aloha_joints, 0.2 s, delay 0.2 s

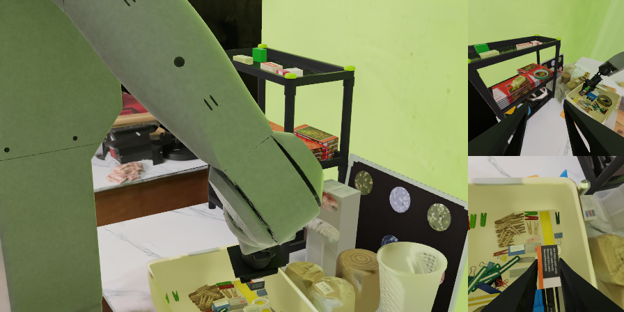R joints -22 -48 75 94 -20 -21 11, 397 -96 94, 28 51 -81, 94 -32 12, 31. L joints -52 53 28 -116 48 -6 41, 387 372 452, 64 -74 -21, -75 -66 1, 51. Camera -230 -984 743, 51 79 -34, 84 -55 0
[-0.915, 0.925, 0.497, -2.029, 0.846, -0.096, 0.724, 0.56, -0.380, -0.834, 1.305, 1.632, -0.353, -0.361, 0.189, 0.35]

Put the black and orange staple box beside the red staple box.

[-0.915, 0.925, 0.497, -2.029, 0.846, -0.096, 0.724, 0.57, -0.378, -0.850, 1.299, 1.658, -0.363, -0.362, 0.179, 0.23]
